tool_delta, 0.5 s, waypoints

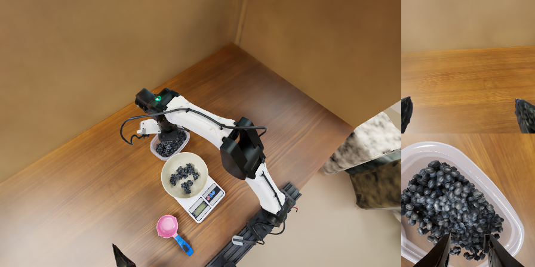R -124 665 311, -10 99 10, -14 -11 98, 28. L -273 600 -95, -58 11 81, 82 5 57, 96. Camera 766, 0 90 43, 100 0 0

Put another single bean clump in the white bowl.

R494507510498504473499 L500500500500500500501
